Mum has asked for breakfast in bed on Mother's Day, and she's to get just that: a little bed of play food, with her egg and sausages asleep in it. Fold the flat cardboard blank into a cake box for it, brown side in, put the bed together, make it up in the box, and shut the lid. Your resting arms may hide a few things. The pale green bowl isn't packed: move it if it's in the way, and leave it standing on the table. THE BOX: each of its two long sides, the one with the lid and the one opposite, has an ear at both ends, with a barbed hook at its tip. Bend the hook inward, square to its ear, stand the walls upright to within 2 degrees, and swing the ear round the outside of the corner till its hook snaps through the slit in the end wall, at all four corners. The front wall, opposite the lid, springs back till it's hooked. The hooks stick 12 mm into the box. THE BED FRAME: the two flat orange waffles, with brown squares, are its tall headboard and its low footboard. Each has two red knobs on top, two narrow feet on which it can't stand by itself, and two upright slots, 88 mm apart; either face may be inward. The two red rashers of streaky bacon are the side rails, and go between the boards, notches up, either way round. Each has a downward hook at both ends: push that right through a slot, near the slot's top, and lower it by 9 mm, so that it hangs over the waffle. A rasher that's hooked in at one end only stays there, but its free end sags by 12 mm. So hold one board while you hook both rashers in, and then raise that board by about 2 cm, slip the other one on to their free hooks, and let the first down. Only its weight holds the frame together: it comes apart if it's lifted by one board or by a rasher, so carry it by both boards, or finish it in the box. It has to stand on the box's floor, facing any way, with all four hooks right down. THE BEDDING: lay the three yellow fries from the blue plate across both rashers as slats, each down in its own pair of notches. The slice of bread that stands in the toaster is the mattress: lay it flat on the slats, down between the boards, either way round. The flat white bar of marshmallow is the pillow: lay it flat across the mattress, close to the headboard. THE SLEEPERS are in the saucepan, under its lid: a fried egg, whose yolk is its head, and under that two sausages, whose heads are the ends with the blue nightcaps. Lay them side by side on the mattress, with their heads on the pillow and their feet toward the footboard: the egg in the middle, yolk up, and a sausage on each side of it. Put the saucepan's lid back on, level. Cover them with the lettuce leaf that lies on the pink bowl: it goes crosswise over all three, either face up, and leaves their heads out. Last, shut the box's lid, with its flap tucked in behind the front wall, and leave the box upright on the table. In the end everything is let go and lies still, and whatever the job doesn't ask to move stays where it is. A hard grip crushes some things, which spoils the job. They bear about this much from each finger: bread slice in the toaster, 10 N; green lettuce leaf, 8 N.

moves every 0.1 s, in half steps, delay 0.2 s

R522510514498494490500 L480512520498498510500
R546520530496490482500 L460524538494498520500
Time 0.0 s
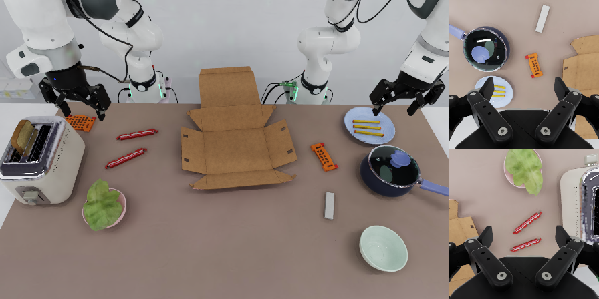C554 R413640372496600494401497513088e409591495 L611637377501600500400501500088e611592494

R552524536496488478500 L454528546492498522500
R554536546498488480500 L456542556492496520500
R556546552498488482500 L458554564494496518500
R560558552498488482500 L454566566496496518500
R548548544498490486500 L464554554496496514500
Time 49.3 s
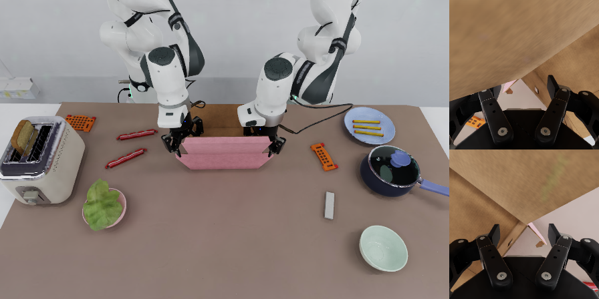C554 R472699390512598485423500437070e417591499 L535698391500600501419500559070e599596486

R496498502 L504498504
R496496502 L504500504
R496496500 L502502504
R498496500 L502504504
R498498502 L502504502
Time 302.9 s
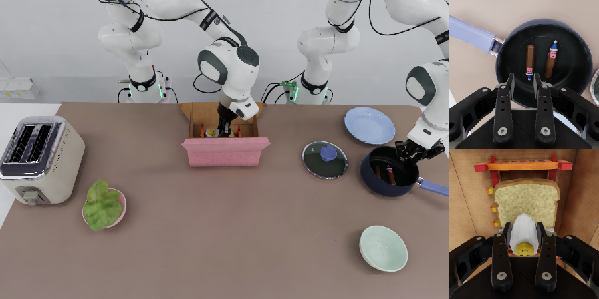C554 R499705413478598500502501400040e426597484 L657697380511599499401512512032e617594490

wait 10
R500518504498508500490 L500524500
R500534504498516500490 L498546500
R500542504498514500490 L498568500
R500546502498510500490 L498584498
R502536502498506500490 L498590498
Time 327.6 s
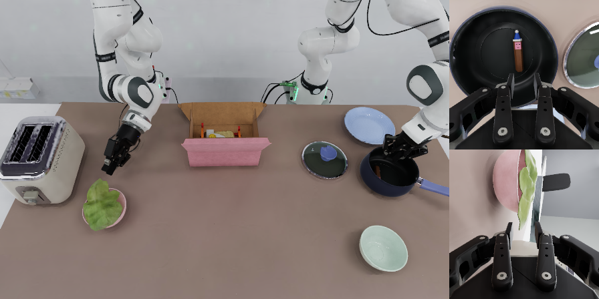C554 R404705372463522410492402480034e411592492 L645704387488599504404488527032e618594490

L502590486
L500588484
L500574484
L500560482
L500538482496502506500
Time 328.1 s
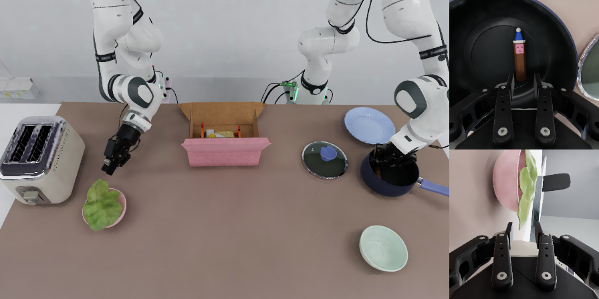C554 R404705372463522410492402480034e411592492 L645718388490599505404489526033e618595485

L500522480496502506500
L498514482496502506500
L498512482496502506500
L498512482496502506500
L498512482496502506500
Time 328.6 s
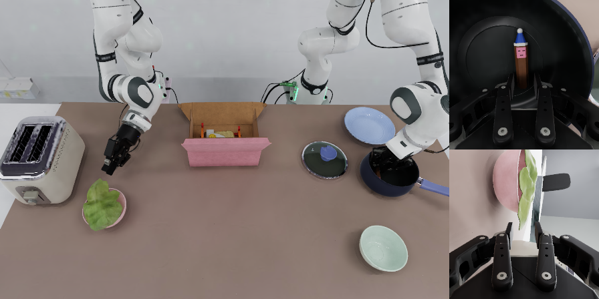C554 R404705372463522410492402480034e411592492 L645721388491599505404489526033e619596483

L500512484
L504510488
L506506490498500502468
L506500492500498500468
L506496494500498500469
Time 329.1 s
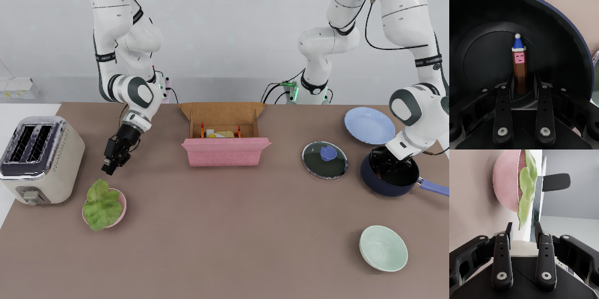C554 R404705372463522410492402480034e411592492 L644723387488599503405488527031e619597482

L504496496500500500482
L502498500500500500483
L500498502502500500483
hold
hold
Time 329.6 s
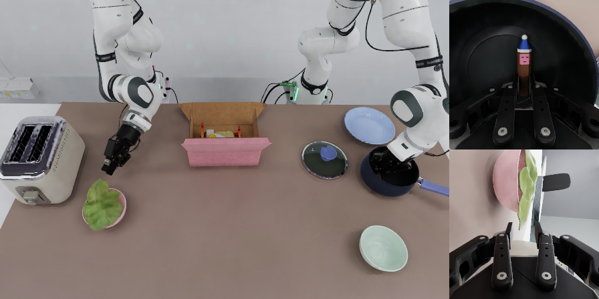C554 R404705372463522410492402480034e411592492 L645723385488599503404488527018e619597481

hold
L498500504
L500470504
L500440502
L502412502
L502394506
L504386512
L506386516
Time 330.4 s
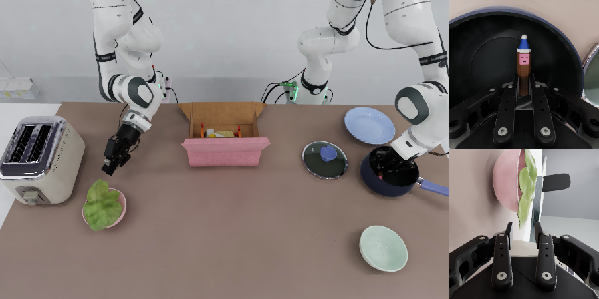C554 R404705372463522410492402480034e411592492 L644714384486599504405486528018e619596483

L484390520498506494490
L460392524496514492490
L432418526496520492490
L414442528496524494490
L408462532496526494490
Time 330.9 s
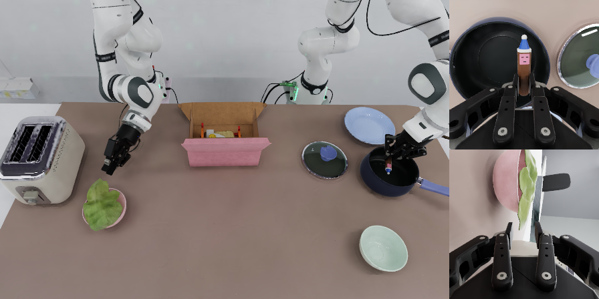C554 R404705372463522410492402480034e411592492 L640695384486599503407486533018e617593492

L430482532496520494490
L432490538496520494490
L430492540496522494490
L420490542496524494490
L434492538496520494490
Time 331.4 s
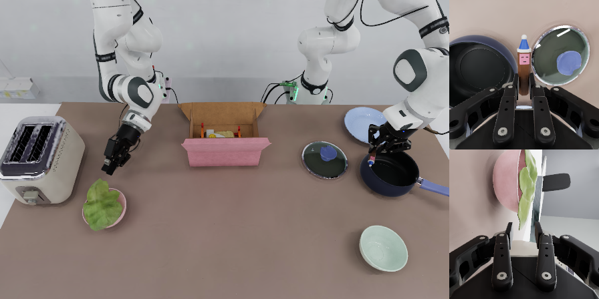C554 R404705372463522410492402480034e411592492 L625690385486599503411486544018e614591497

L432492538494520494490
L430492540494520494490
L420494540494522494490
L434494536494518496490
L432496536492518496490
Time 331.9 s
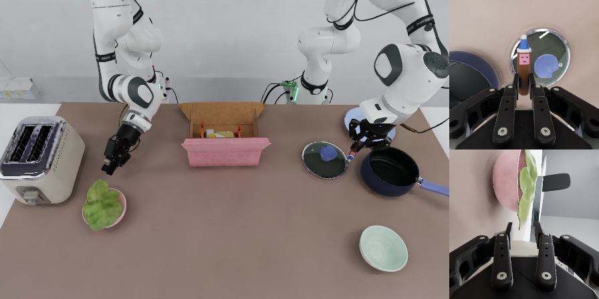C554 R404705372463522410492402480034e411592492 L610688388486599504418487555018e612591501

L430496536492518496490
L420496538490520498490
L432496534490516498490
L430496534490518498490
L426496534490518500490
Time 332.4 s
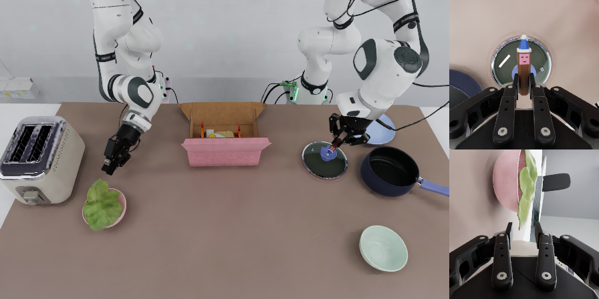C554 R404705372463522410492402480034e411592492 L593687392488599504426488566018e609590505

L416496534488520500490
L432498530490516502490
L428498532490516502490
L426498534488516502490
L418498536488518502490
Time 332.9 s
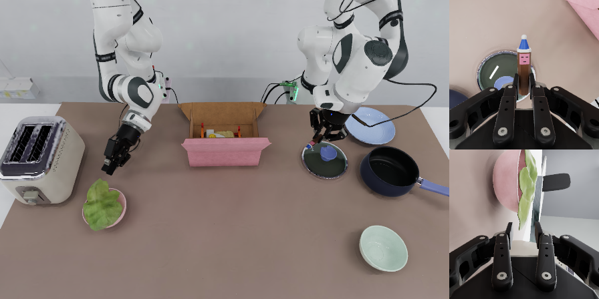C554 R404705372463522410492402480034e411592492 L579686396489599504434490574018e608590507

L432498534488516502490
L432498536488516502490
L430496536488516502490
L420496538488518504490
L434498534490516502490
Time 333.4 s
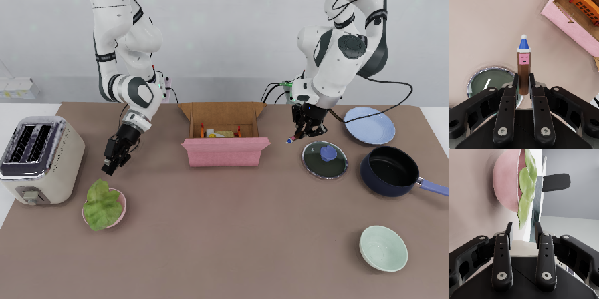C554 R404705372463522410492402480034e411592492 L564686399488599502443492582018e606590509

L434498536490516502490
L430498536488518504490
L420496538488520504490
L436498534488516504490
L434498534488516504490
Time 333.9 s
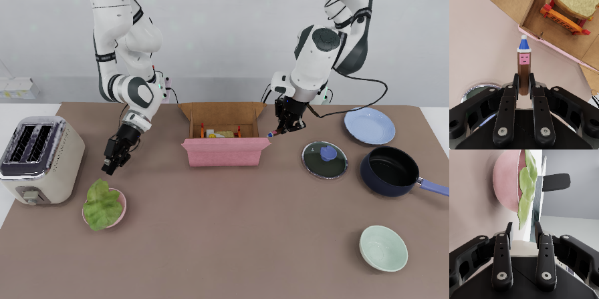C554 R404705372463522410492402480034e411592492 L549685404487599501453494588018e605590510

L432498534488516504490
L422498536488518504490
L436500532490516504490
L432500532490516504490
L428502530490518504490
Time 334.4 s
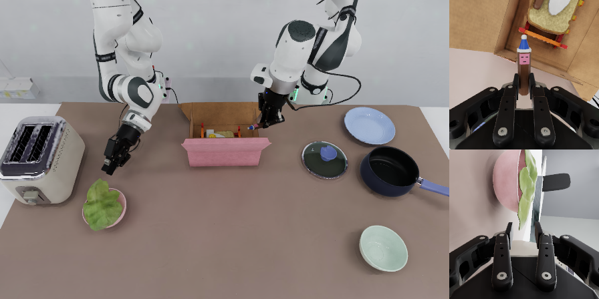C554 R404705372463522410492402480034e411592492 L536684409486599498463496593018e604590511

L416502532490520506490
L430504526492516504490
L426506524492518506490
L420510522490520506490
L410512524490522506490
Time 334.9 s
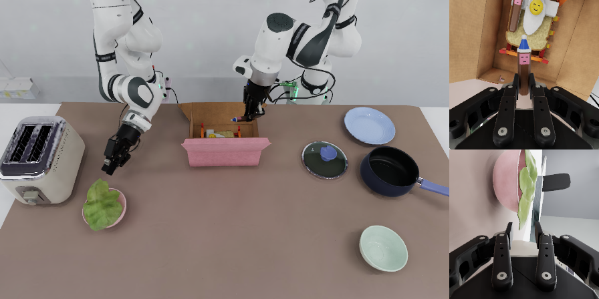C554 R404705372463522410492402480034e411592492 L522684416485599496474500597018e602590511

L424510520492520504490
L426524518492522504490
L430536514490524504490
L434546514490524502490
L446542510490520500490
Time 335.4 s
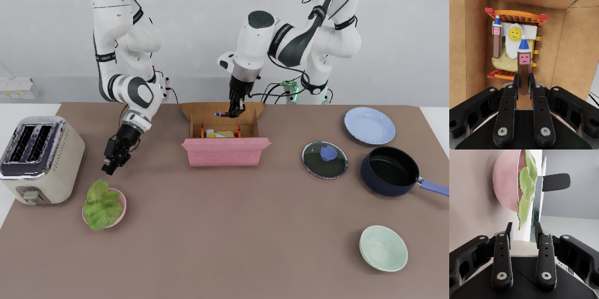C554 R404705372463522410492402480034e411592492 L508687421481598495487503599018e600591508

L466544502490512500490
L484542496492508500490
L494540492492504500490
L502538494492504498490
L504534496492502498490
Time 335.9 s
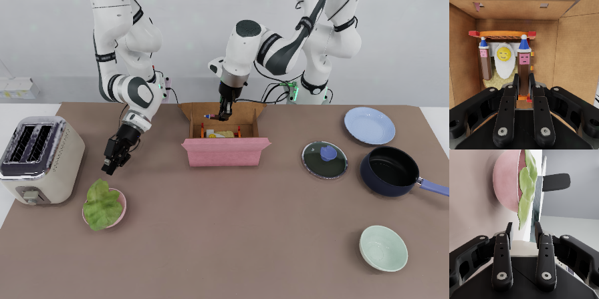C554 R404705372463522410492402480034e411592492 L501695423480598496495503600018e597592503

L504530498492502498490
L504528500492502498490
L504528500490502498490
L504528500490502498490
L504524502492502500490
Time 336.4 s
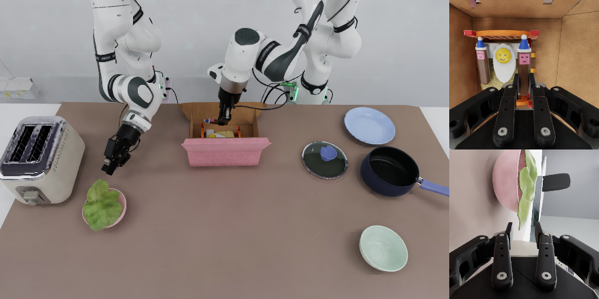C554 R404705372463522410492402480034e411592492 L501699422480598496495503600018e595592500

L504518502492500500490
L504512502492500500490
L504508502492500500490
L506506502492502498490
L506506502492502498490
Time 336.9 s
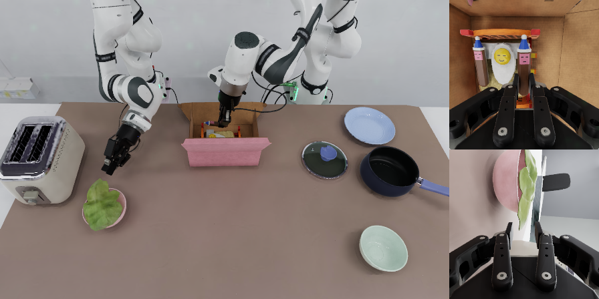C554 R404705372463522410492402480034e411592492 L501701422480598496495503600018e595592499

L506506504492500498490
L506502504
L506498504
L506494502
L506492500
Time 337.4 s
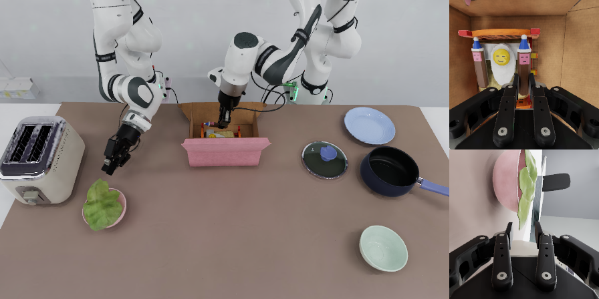C554 R404705372463522410492402480034e411592492 L501703422480598493497506600018e595592500

L504492500
L504496500
hold
hold
hold
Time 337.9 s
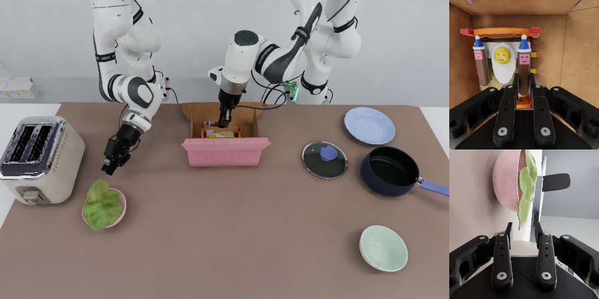C554 R404705372463522410492402480034e411592492 L501702423480598492495508600018e595592501

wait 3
R492506480 L502520498502502496490
R484512458 L502538496502502494490
R478520438 L500546496502500494490
R474528424502498498500 L494548496
R476534430 L488536494
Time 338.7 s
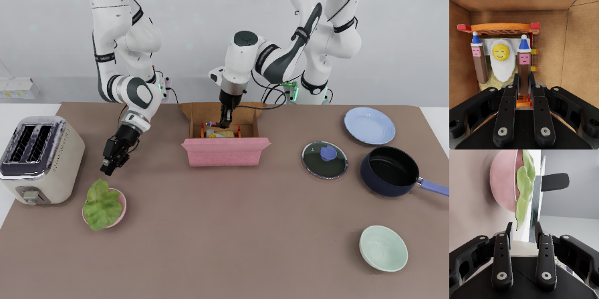C554 R403704369463521409492402481034e410592490 L503704423483598491496508600018e595592500

R478534442 L486524494
R486528460 L486514494
R494518476 L486508494
R498510486 L486508494
R498506490 L486508494
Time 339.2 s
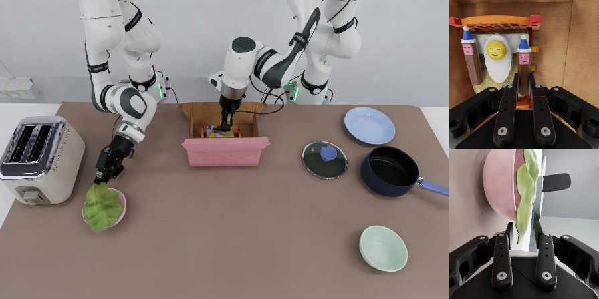C554 R400708361463521409491402480034e407595482 L503708423484598492496507600018e594593498

R498504492 L488508496
R498504492 L490506496
R498506492 L492504498502502502514
R498508494 L492500498502502500508
R502508496 L494496498500502500508
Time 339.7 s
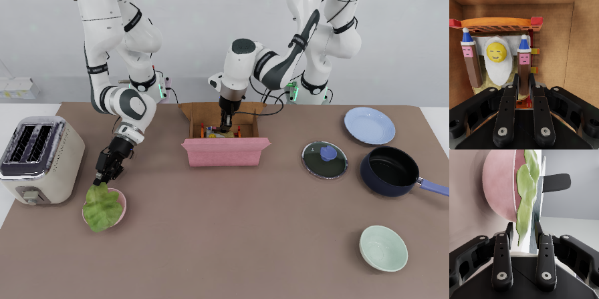C554 R400708360464521409492402481034e407595481 L503709422484598492496507600018e594593497

R504506498 L496496498
R504502498
R504500500
hold
hold
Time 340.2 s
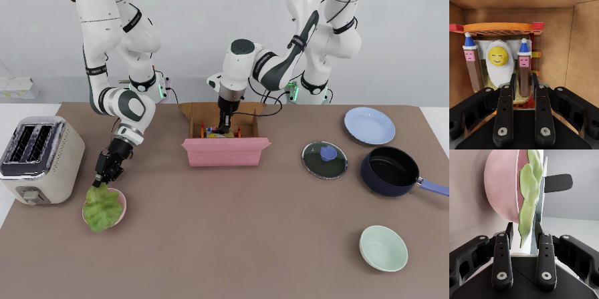C554 R399709359464522409491403479034e407596480 L501709422483598492496507600026e593593496

hold
hold
R500486504490500502500 L502472502
R500474506480500504500 L502444502
R500466508474502506500 L510418500502498500500
R502468516470502504500 L520398500500496500500
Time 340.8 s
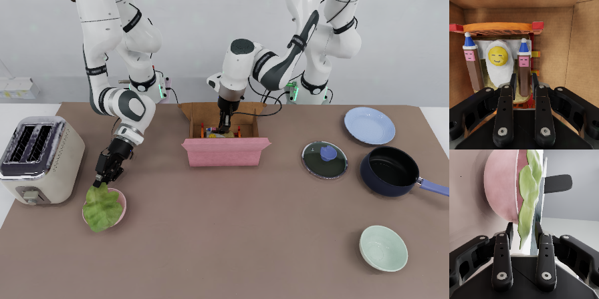C554 R399708359464520409493402482034e407596480 L501708422484598492496507600026e594593497

R504472518472500502500 L528392500500492502500
R506474520472500502500 L556414494502488502500
R506472518472500502500 L580438488504484500500
R508470518472500502500 L596460484504482500500
R510478518478498500500 L604480484504482500500
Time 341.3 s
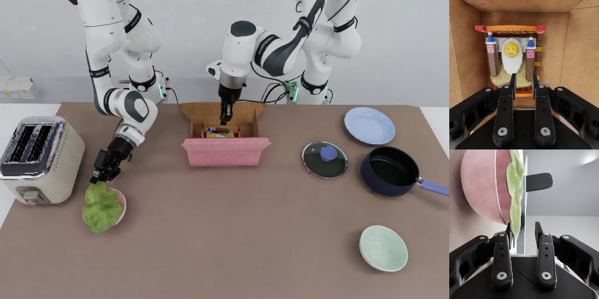C554 R399702359462504408497400497034e407597478 L505692419486599492492507599026e597592503

R508488516486498498500 L606492488504484500500
R508492516490498498500 L610500492506484500500
R506492514492498498500 L580498502504488500500
R508492512492498498500 L580498502504488502500
R510494508492498498500 L584500502504488502500
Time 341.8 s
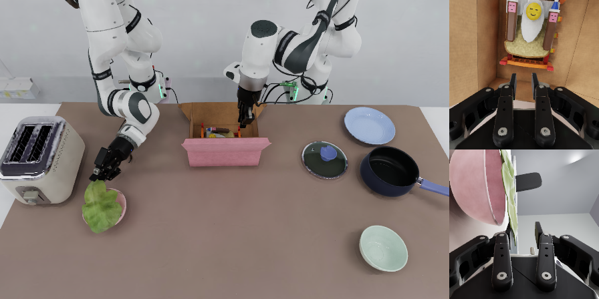C554 R399700359462498407498400503034e407597477 L523691413491599492482506598026e600591507

R510498504494498498500 L596502500504486500500
R506498504 L578500504502490502500
R504500500 L580500504502490502540
R506500496 L584500504502490502540
R506500492 L596502502504488502540
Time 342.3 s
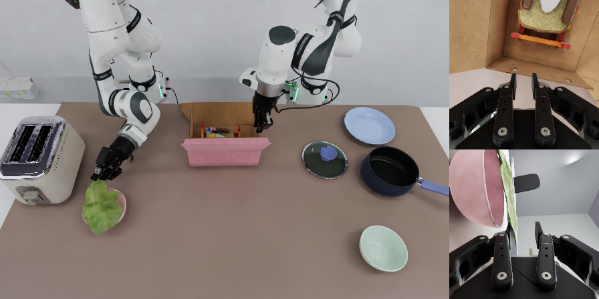C554 R400700359463497407497400504034e407598477 L535692409493600494476505597027e603590509

R506500492 L578500504502490502540
R504500492 L580502504502490502536
R504498494 L584504506502488502524
R504498494 L596506502502488500512
R504498496 L576502506500490500500
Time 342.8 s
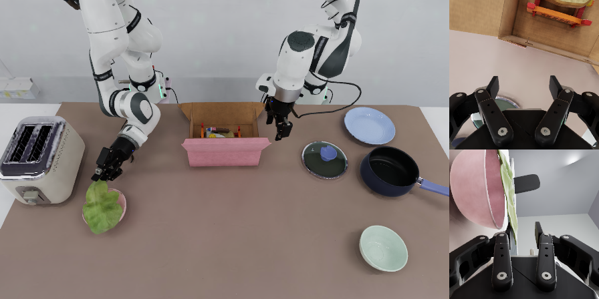C554 R401700359463497407497400505034e407598476 L549693406495600495469503595087e604590510

R504498492496500500477 L580502506500490500500
R504500492498500500477 L584504506500490500500
R502500490498502500478 L598506504500490498500
R498500492498502500492 L582502506500492498500
R496500494 L584504506500492498500
